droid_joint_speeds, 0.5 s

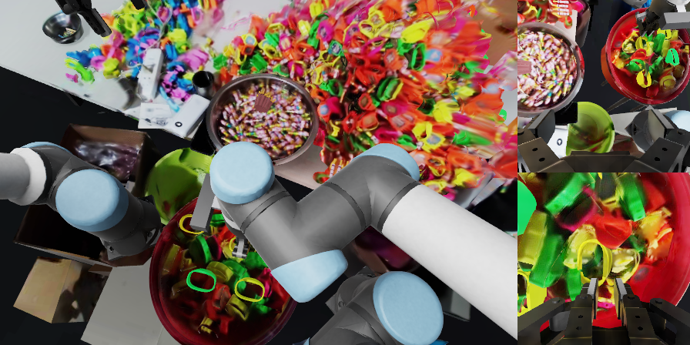R joints -180 -117 137 -110 -90 -41, 45 -4 170, 0 0 -100, 99 11 0, 17. L joints -142 -119 100 -67 -119 80, 248 270 450, -17 -45 -88, -99 5 16, 85. Camera -90 -71 766, 41 14 -90, 32 -95 0

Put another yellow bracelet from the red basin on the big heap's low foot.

[0.03, 0.09, 0.05, -0.14, 0.00, 0.07, 0.80, 0.00, 0.00, 0.00, 0.00, 0.00, 0.00, 0.00]
